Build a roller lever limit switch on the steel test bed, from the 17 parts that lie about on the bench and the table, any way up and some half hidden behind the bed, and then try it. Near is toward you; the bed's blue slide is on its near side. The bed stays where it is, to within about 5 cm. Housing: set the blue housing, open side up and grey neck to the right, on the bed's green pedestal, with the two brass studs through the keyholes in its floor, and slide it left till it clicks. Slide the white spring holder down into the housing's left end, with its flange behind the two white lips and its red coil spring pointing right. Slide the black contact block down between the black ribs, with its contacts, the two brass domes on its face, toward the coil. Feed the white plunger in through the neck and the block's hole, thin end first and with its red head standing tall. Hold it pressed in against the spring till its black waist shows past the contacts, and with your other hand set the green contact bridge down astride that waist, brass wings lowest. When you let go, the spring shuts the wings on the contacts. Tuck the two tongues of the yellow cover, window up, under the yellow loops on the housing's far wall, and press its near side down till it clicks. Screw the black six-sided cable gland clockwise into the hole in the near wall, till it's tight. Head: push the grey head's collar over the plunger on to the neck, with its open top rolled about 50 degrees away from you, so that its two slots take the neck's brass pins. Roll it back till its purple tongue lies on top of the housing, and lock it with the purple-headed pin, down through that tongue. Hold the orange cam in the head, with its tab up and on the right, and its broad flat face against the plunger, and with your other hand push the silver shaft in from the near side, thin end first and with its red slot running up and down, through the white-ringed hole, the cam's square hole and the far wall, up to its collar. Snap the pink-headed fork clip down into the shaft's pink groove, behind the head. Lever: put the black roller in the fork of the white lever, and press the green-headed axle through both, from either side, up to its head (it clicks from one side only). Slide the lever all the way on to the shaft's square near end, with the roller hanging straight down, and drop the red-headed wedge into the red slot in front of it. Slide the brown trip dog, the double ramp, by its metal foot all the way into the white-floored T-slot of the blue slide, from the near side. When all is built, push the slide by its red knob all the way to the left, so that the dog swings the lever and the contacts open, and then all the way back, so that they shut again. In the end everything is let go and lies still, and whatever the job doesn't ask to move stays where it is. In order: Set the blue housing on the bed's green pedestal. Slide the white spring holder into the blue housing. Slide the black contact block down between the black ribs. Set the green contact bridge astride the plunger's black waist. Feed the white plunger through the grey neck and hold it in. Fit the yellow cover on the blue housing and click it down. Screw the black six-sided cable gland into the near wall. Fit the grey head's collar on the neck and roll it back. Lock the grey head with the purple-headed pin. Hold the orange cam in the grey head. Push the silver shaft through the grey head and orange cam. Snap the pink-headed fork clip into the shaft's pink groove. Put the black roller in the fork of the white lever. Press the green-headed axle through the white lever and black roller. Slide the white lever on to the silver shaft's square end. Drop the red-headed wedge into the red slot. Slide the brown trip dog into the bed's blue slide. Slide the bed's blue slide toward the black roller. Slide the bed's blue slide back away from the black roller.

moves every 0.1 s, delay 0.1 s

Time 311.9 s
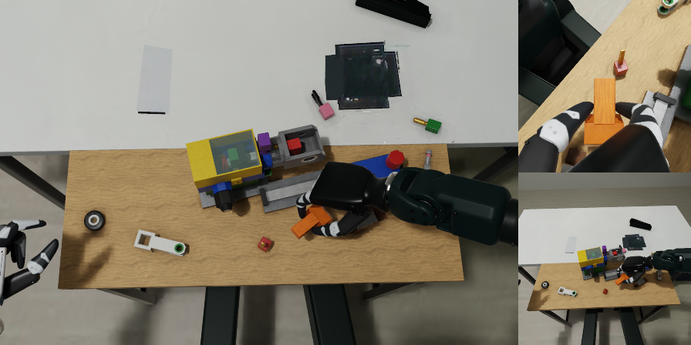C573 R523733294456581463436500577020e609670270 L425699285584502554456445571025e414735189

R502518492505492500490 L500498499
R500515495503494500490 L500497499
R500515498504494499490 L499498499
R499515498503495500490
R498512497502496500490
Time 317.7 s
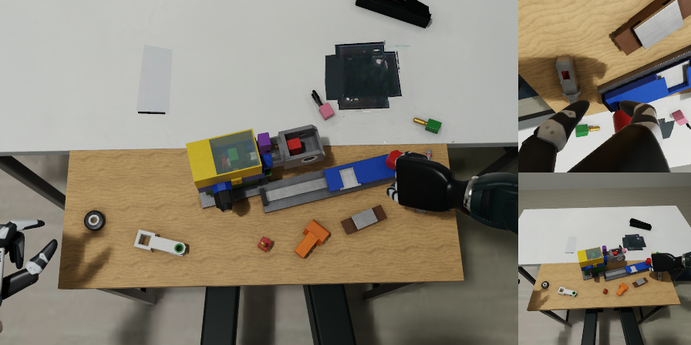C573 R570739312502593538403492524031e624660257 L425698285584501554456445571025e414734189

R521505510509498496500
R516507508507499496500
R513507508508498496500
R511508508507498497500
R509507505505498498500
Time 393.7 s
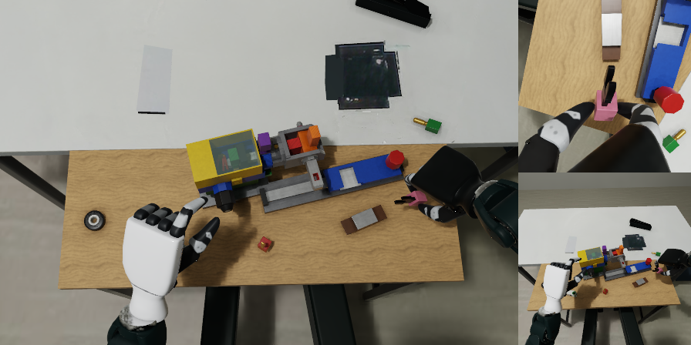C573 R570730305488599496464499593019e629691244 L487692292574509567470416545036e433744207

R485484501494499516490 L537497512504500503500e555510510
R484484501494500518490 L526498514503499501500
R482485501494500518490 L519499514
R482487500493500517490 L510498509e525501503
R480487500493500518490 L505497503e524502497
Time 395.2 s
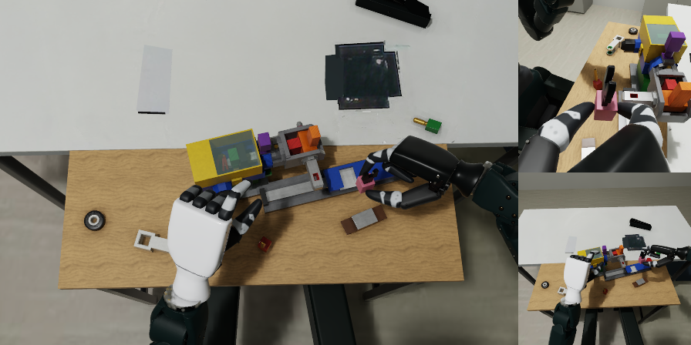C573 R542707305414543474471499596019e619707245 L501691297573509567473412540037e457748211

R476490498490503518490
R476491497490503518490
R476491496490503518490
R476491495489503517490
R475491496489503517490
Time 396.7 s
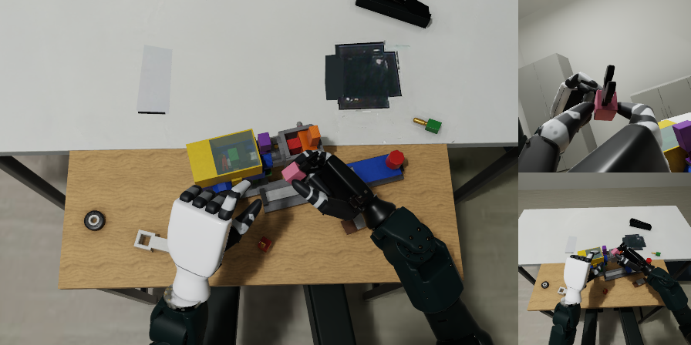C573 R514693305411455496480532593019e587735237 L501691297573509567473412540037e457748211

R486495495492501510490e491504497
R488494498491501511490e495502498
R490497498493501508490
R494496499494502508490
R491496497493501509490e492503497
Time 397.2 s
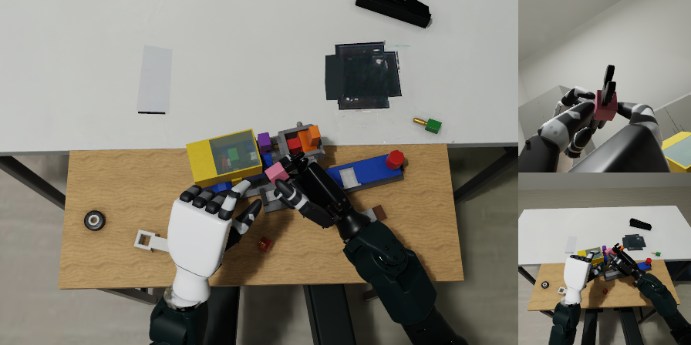C573 R507691305421439508475543587019e579738234 L501691297573509567473412540037e457748211

R491496497492501509490e495501499
R494497498495500506490
R497498499494501509490
R494500499490501512490
R494502498491501509490e492503494
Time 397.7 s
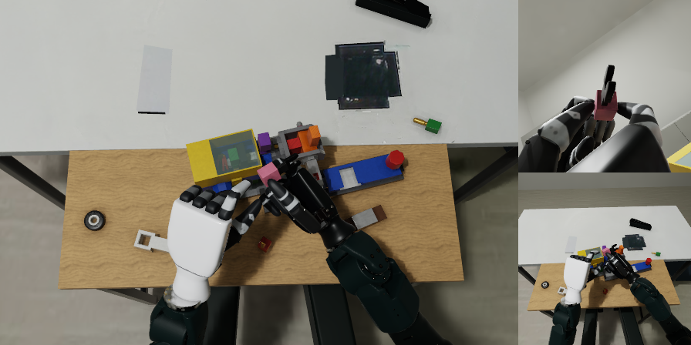C573 R504691304431430517470549582019e575740232 L501691297573509567473412540037e457748211

R496500497496500504490e501500500
hold
R503497501
R501498500
R501498500
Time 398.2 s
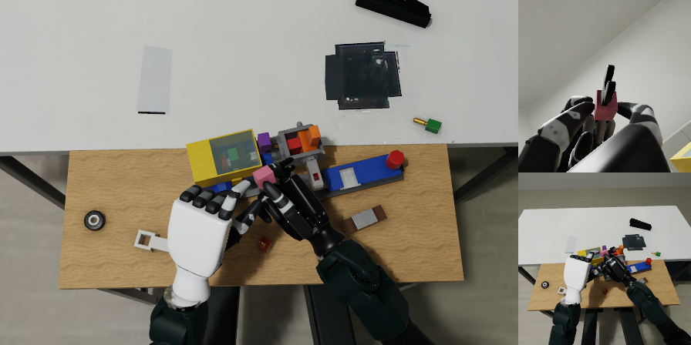C573 R503692304435427523468553578019e572741230 L501691297573509567473412540037e457748211

R501498500
hold
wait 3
L505500505501498499500
L509500509501497499500
L510500509501498498500
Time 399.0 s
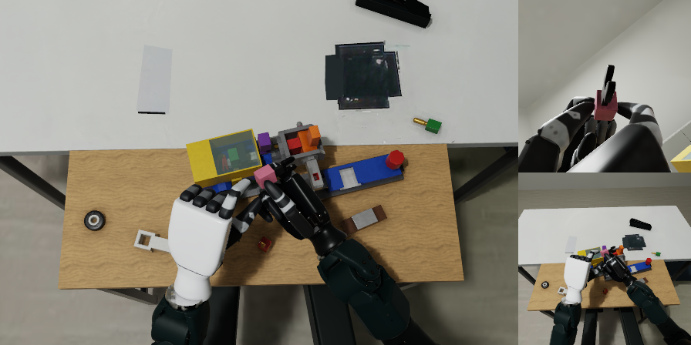C573 R503692304435427522468553579019e573741230 L501691298572509569473412539037e458748211

L508499507
L507498506
L506498506
L506498506
L504498505
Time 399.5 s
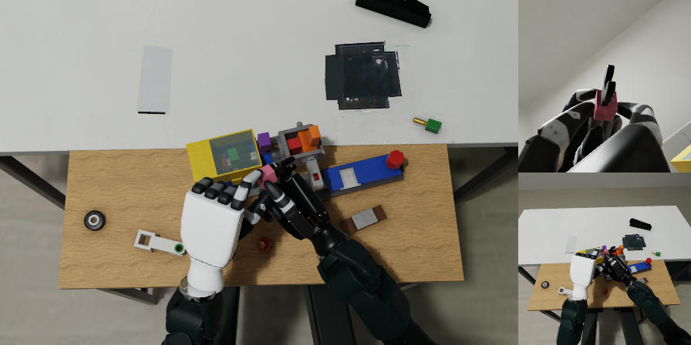C573 R503692304435427522468553579019e573741230 L505692301571508570471413539037e463747212

L504498504
L504498504
L503498503501500499461
L501498501501500499461
L500498500501500500485
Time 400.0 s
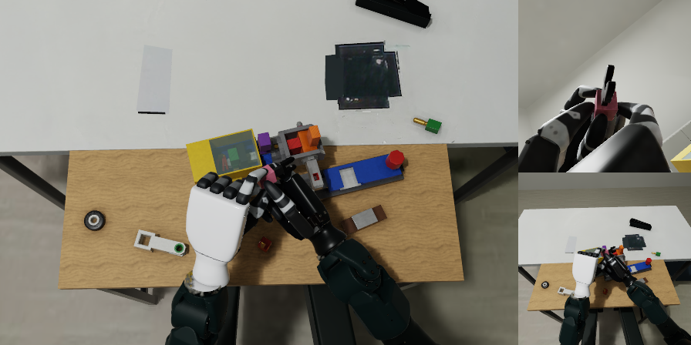C573 R503692304435427522468553579019e573741230 L506692303571508570471413539021e464747214

L501498500501500500485
L500498500501500500485
L500498500
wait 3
R499501500500500500523
R500500500500500500523
R500500500500500500514
hold
hold
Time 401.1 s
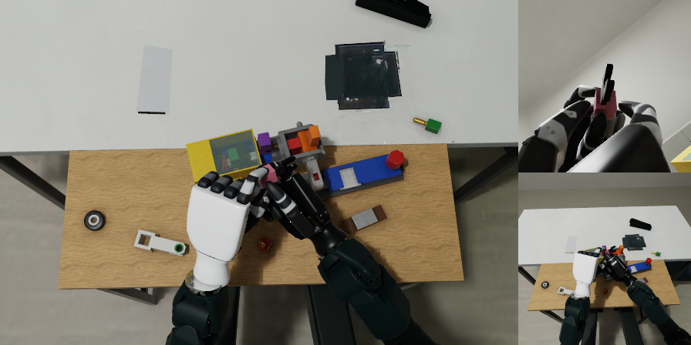C573 R504692304435427522468553579029e573741230 L507692303571507570471412538021e464747214

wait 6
R508509497
R517518494
R524523494504504495500
R528525494507508489500
R532519493509509486500
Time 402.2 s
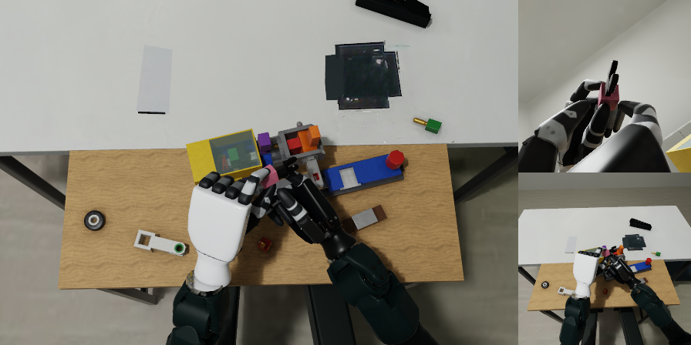C573 R509695302434428520471549582029e578741227 L507692303572507570471412538021e464747215

R533514492509509485500
R536509492510509485500 L501500503499503507490
R538507492511509485500 L503500506498506514490
R540506492511510484500 L503496509500508518490
R539506491510510484500 L505493510501509518490e464488545
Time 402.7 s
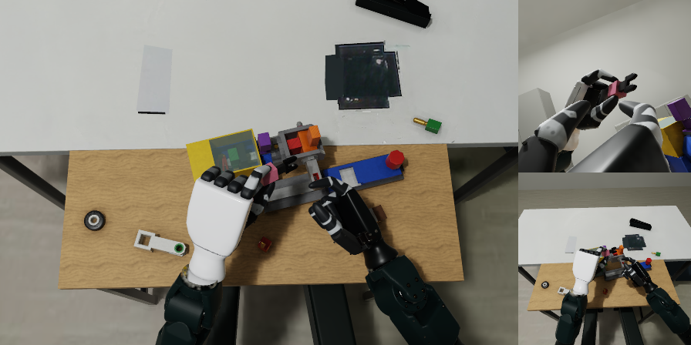C573 R524699298421442520495537593029e593739220 L507694305573518566484411542021e459746220

R539505491510509484500 L506493513501509519490
R539506492510509484500 L507494514500509519490
R540505492510510484500 L508494515500509519490
R539504491510509484500 L508495516500508519490
R538504490510509484500 L508495517500508519490
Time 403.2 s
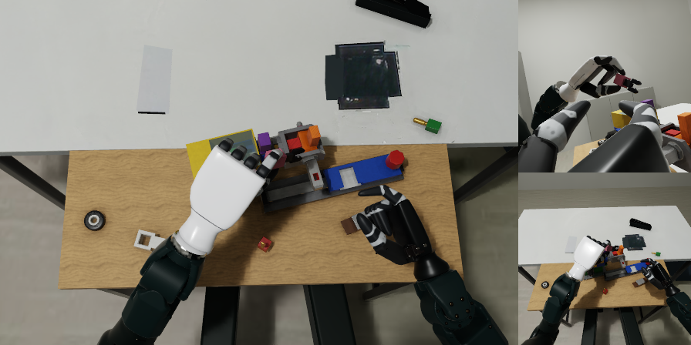C573 R542699295412459524518517597029e609733211 L510694311572543555518412544021e444738241

R538504491510509484500 L508495517500509519490
R538504490509509484500 L508496518500509519490
R538504491509509484500 L508496518500509519490e475454544
R537504491509509485500 L508497518500508519490e476449542
R537504492510510485500 L507498519500508520490
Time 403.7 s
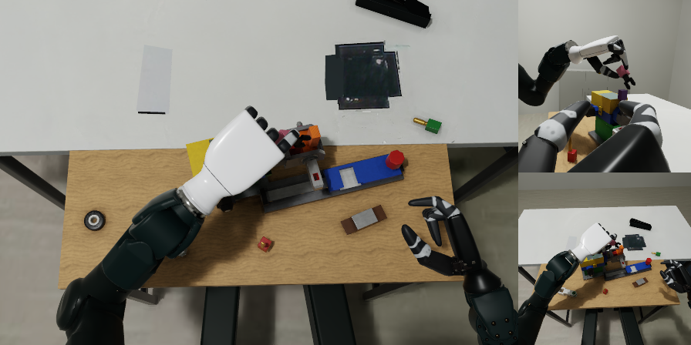C573 R559698290408476531534491594029e620725202 L514694319562565544550424541021e435721260

R536504492509510485500 L508499518499508520490
R535504492509510485500 L508498518499508520490e493445533
R533504492509509484500e508489478 L508498517500508519490e494442530
R532504493509509485500e505492479 L506498519501508520490
R529504493508509486500 L507499517500508519490
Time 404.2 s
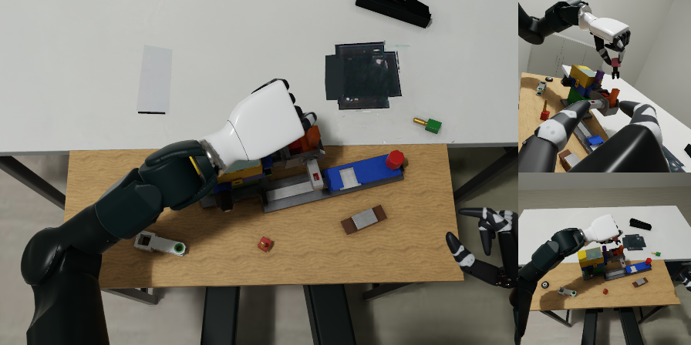C573 R574697287410491542543466584029e626719193 L517696326545582536575444535021e431700275

R527504493508510486500 L509500516499508518490
R517503495505506491500 L508498509499506511490e506457514
R512504496505505492500 L508499508499506512490e506449513
R512502497508507488500 L505502511499507516490
R510500498506506493500 L503504514500507518490
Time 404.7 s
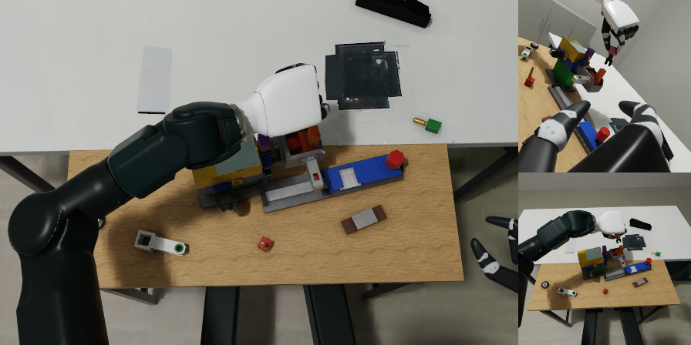C573 R585698285416504554543444571029e628716187 L520699332524593528592468525021e435676283

R504502499502502498500 L502502512501506517490
R500503499 L501502509501504514490
R500501500 L501502505501503509490e519461500
L502504501500502505490e513476499
L500506501500501504490
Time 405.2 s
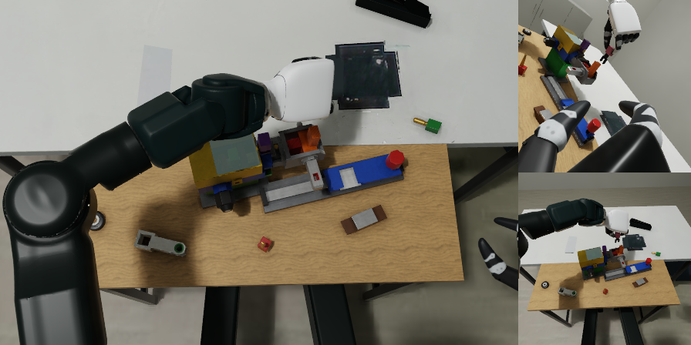C573 R587697284418505557543439567029e627716186 L521702336508596527598487518021e443653285

L501507500
L503507498500502501490
L503505498e506491499
Re503496500 L502503499e506490499
Re503496500
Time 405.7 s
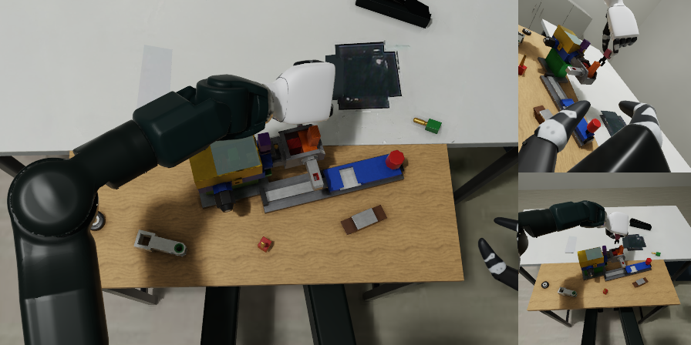C573 R587697284418505557543439567029e627716186 L520705336505596527598491516021e445650285

L503498499
L503499498
L503500498
L502500499
hold
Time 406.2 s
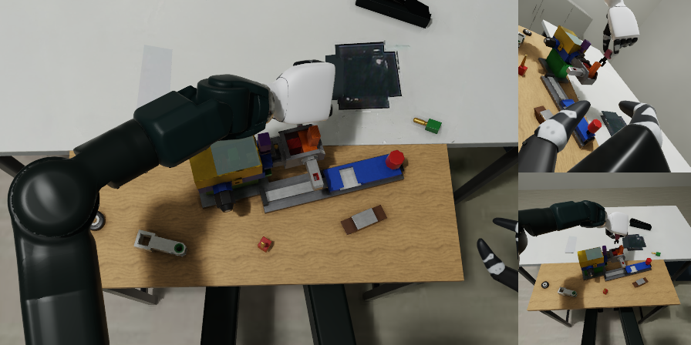C573 R587698284418505557543439567029e628715186 L520705336504596527598491516021e446648285

hold
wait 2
L500503499500499501490
L501506499
L500505500
L500506499e506490499
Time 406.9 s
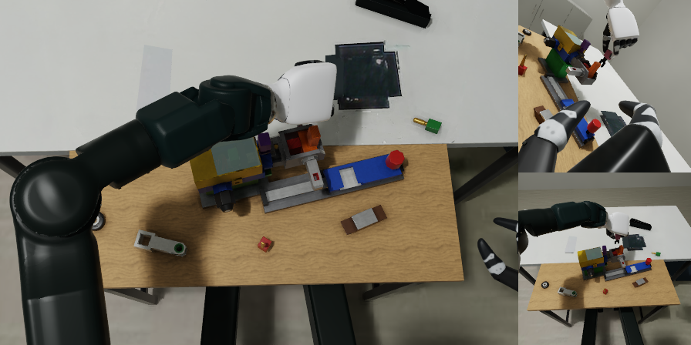C573 R587698284418505557543439567030e628715186 L521705336504596527598491517021e447648285

L499508499501499502490e507488498
L499508499502499503490
L501507498
L501508498
L499509500e505497500
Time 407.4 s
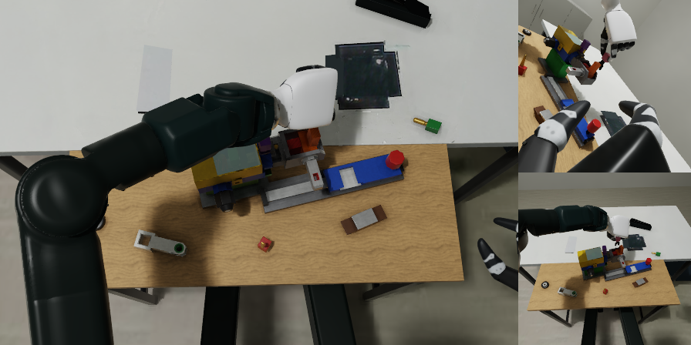C573 R587698284418505557543439567030e628715186 L522708336503596528598491518021e448646285

L499510500e506496500
L500500500500500500490
L500500500500500500490
hold
L499502500
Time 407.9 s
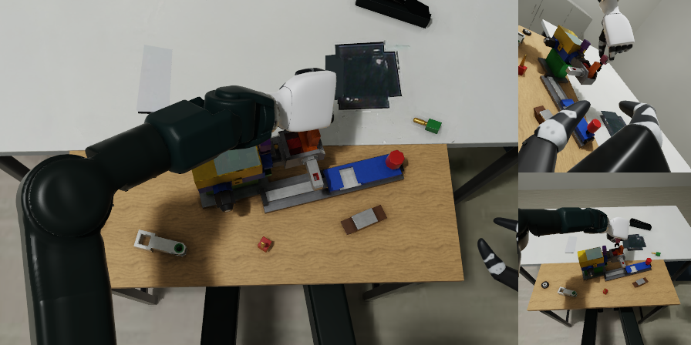C573 R587698284418505557543439567030e628715186 L521710336503596528598492518021e450645285

hold
L499498500
L499495501
L498494501
L499492501
L499491501e504487497
L499492501e504486497
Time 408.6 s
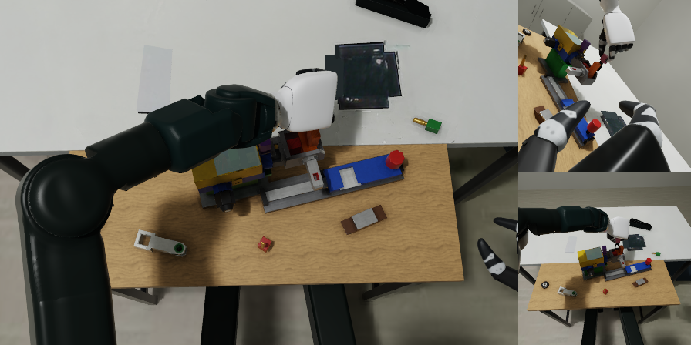C573 R587698284418505557543439567030e628715186 L521709335503596527598492518021e450644284

L498494502502500501490
L500497500502500501490
hold
hold
hold
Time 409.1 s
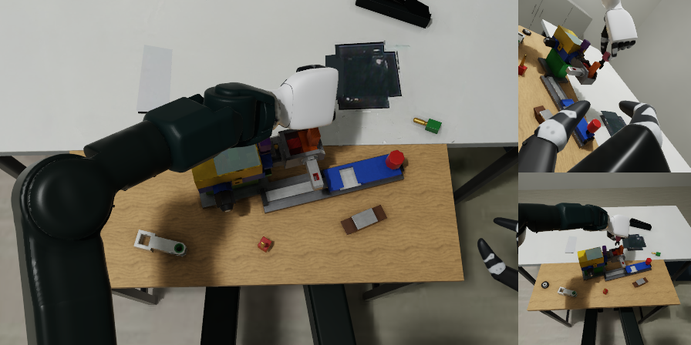C573 R587698284418505557543439567030e628715186 L521707336503596529598492518021e451641283

hold
L498503500
L498506500
L498508499
L498506500
L498507500e504498500
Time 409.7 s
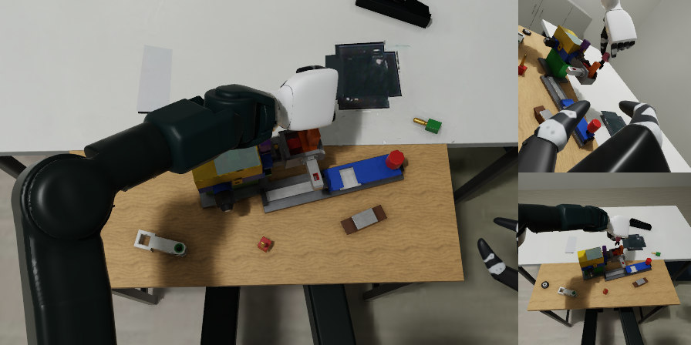C573 R587698284418505557543439567030e628715186 L521708336503596529598492518021e451641284

L499508500e505498500
L500509499
L502507498
L502504498
L502502497
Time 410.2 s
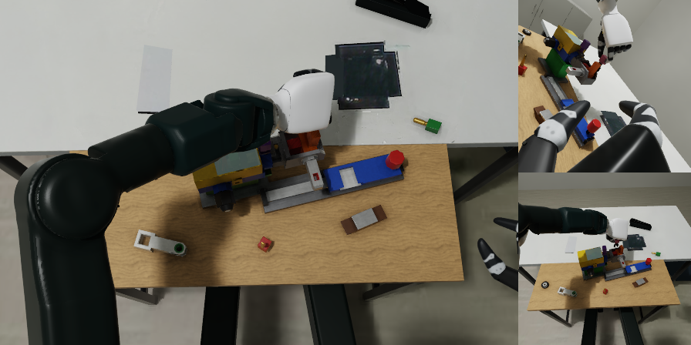C573 R587698284418505557543439567030e628715186 L520711336502595530598493518021e452641284

L502501496
L502501496
L501501496
L500501497e503494499
L500501496e504494498
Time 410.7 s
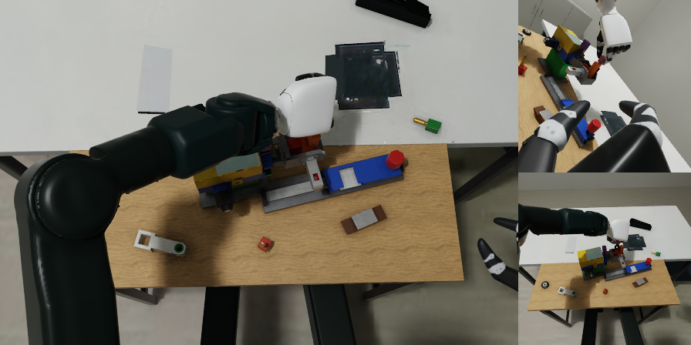C573 R587698284418505557543439567030e628715186 L521712335502596529598492518021e452641284

L501500496
L503499495
L503500495
L502500496
L500500500500500500490
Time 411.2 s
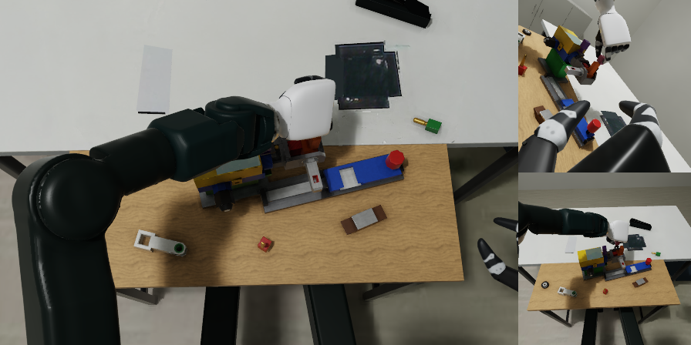C573 R587698284418505557543439567030e628715186 L521712334502595530598493518021e452639283

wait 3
L500501500
L500503501
L499505501
L501505501
L501505501
L501505500
L500505500
L501505500
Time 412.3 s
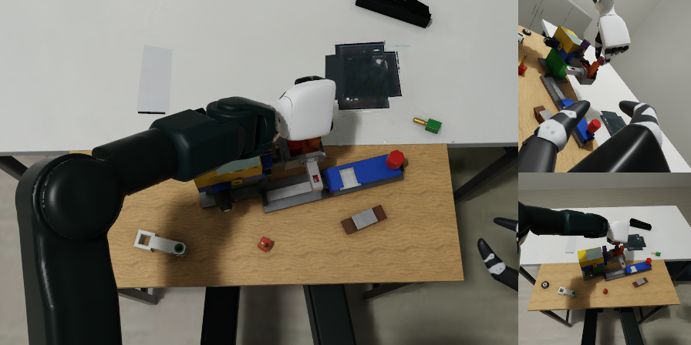C573 R587698284418505557543439567030e628715186 L521713334502595530598492519021e453640283

L501506501
L501506501
L500505500
L500505500
L500504500
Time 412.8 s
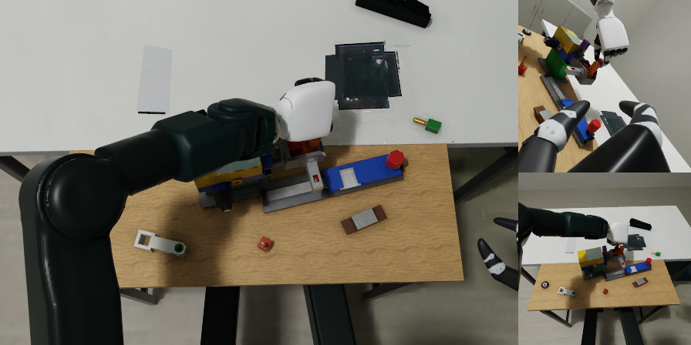C573 R587698284418505557543439567030e628715186 L521715334502596530598492519021e453641284

L500503500
hold
hold
hold
hold
hold
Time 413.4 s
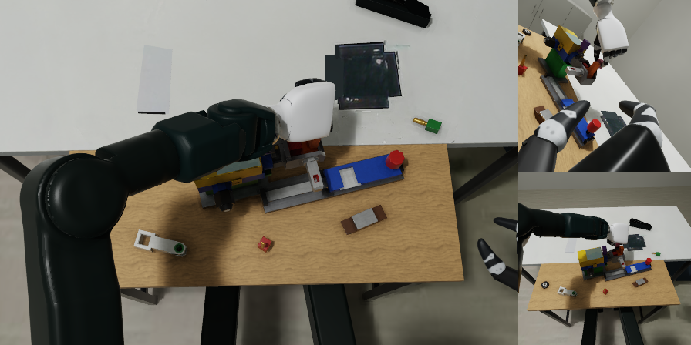C573 R587698284418505557543439567030e628715186 L521715334502595530598492518021e453642284

hold
L499501499
L499502499
L499503499
L499504499
L499505499
L498506499
L499506499
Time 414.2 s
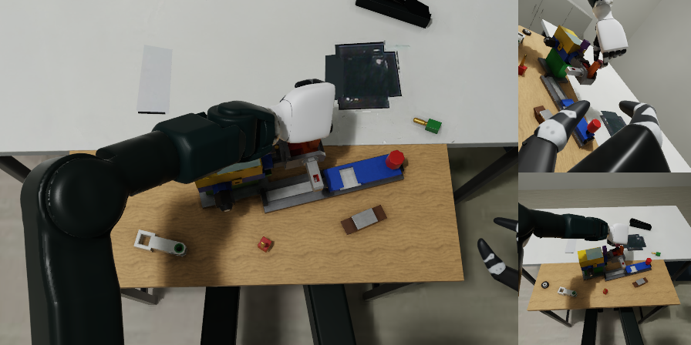C573 R587698284418505557543439567030e628715186 L521716335503595530598492518021e453643284

L498507499
L498508498498500501490
L498507498
L498508498
L498508498
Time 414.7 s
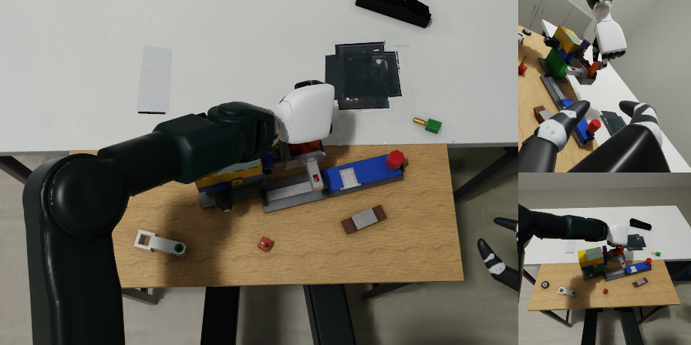C573 R587698284418505557543439567030e628715186 L521717335503595530598492518021e453644284

L498508498
L499507498
L499508498
L498509497
L498509497
L500500500500500500490
hold
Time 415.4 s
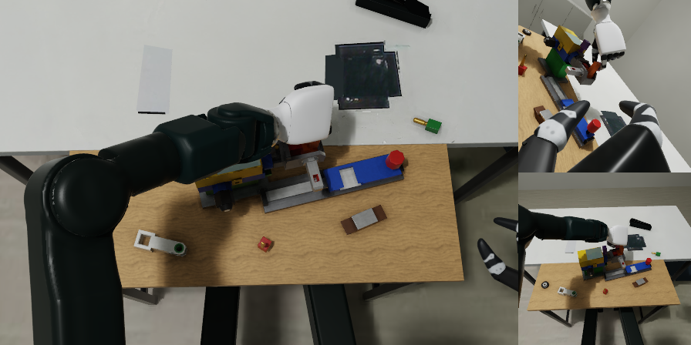C573 R587698284418505557543439567030e628715186 L521718335503595530598491518021e453644285

hold
L500502499
L499501500
L500499500
L500499500500500500517
L500500500500500500517
L500500500500500500514
L500500500500500500505
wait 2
